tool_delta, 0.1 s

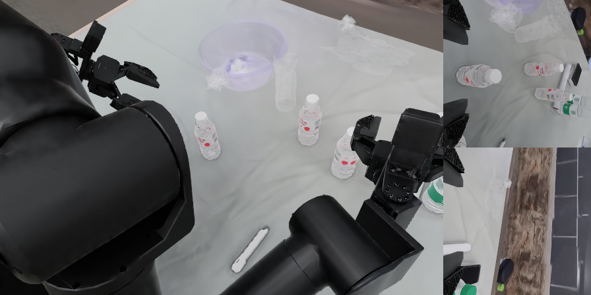R 278 487 383, 46 25 85, 88 -2 -47, 82. L -243 531 566, 76 65 -1, -3 2 -100, 73. Camera 776, -12 80 59, 99 15 0

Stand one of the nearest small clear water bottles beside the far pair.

L491568504487498509493
